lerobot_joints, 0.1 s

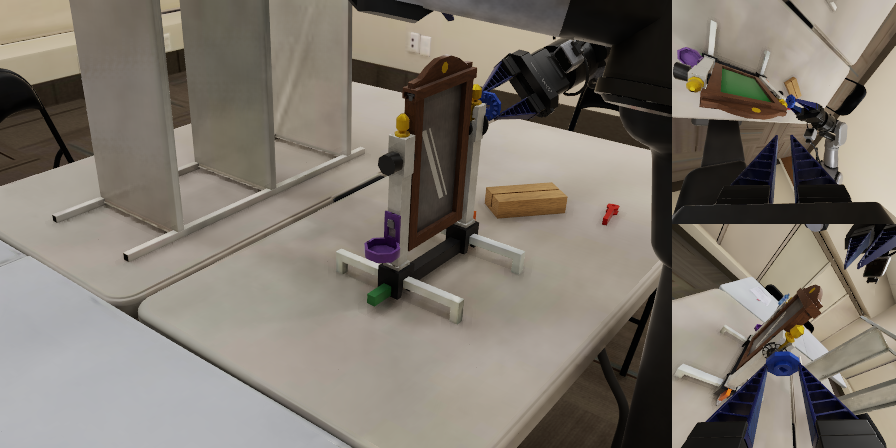R joints -33 -73 47 -81 13 -63 -71, 380 -166 258, 13 98 -16, 69 2 72, 45. L joints -99 50 -51 -82 113 87 3, 388 -27 430, -1 -50 -87, 43 -78 45, 20. Camera -206 912 640, 58 -68 -45, -76 -65 0
{"right_j1.pos": -33.2, "right_j2.pos": -72.7, "right_j3.pos": 46.6, "right_j4.pos": -81.4, "right_j5.pos": 12.6, "right_j6.pos": -63.1, "right_j7.pos": -71.2, "right_grip.pos": 44, "left_j1.pos": -99.3, "left_j2.pos": 49.8, "left_j3.pos": -50.6, "left_j4.pos": -81.6, "left_j5.pos": 113.2, "left_j6.pos": 86.9, "left_j7.pos": 2.6, "left_grip.pos": 20}

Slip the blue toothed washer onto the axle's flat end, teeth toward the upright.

{"right_j1.pos": -31.2, "right_j2.pos": -70.8, "right_j3.pos": 47.0, "right_j4.pos": -79.5, "right_j5.pos": 12.1, "right_j6.pos": -63.0, "right_j7.pos": -73.1, "right_grip.pos": 0, "left_j1.pos": -99.3, "left_j2.pos": 49.8, "left_j3.pos": -50.6, "left_j4.pos": -81.6, "left_j5.pos": 113.2, "left_j6.pos": 86.9, "left_j7.pos": 2.6, "left_grip.pos": 20}
